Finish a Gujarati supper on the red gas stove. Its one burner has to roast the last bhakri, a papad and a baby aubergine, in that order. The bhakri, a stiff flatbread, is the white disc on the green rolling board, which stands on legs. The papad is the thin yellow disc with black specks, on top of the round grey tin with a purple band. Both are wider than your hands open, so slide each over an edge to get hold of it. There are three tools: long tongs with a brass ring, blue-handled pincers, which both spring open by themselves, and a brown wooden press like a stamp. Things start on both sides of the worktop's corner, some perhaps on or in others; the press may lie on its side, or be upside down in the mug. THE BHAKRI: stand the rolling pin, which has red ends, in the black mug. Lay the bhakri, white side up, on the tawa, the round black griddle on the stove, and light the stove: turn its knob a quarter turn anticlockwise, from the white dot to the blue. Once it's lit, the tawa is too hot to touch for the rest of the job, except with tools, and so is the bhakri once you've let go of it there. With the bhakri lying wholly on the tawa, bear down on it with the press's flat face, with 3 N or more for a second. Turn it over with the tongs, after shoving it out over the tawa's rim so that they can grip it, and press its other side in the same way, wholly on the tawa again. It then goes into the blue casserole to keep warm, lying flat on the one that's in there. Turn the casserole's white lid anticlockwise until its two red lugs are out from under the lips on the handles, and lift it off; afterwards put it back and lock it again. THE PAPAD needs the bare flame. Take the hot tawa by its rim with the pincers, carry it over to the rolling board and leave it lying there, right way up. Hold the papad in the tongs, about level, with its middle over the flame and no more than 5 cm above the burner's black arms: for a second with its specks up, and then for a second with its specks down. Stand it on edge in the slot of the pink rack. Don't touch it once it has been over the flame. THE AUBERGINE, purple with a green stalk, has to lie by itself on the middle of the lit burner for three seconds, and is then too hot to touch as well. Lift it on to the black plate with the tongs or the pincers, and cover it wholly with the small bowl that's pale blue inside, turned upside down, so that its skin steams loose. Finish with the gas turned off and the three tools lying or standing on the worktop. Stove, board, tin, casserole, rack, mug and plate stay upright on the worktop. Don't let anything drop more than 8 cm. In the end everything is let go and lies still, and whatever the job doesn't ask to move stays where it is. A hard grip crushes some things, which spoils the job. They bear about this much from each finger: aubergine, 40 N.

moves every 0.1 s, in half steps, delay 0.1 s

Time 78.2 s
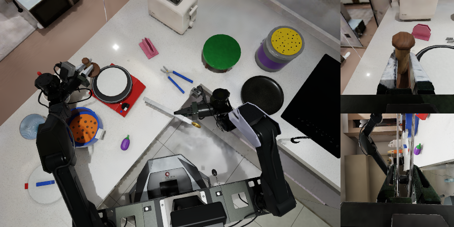C576 R506705303401508486509599494026 L417694357550522584585507448020

L502488502
L502488502
L502488502
L502488502
L502488502
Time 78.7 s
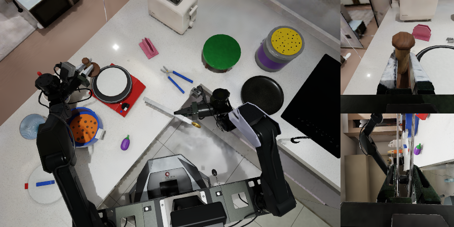C576 R506705303401508486509599494026 L417694357550521584585508448020

L502488502
L502488502
L500490502
L500490502
L500490500
L500494500
L500492500
L500492500
L500494500
L500496500
hold
L504500499
L509502495
L520502487
L530502481
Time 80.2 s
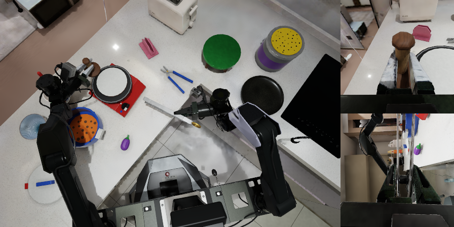C576 R506705303401508486509599494026 L418694357549520585585509448020

L538502476
L541502474
L543504473
L541504472
L541504474
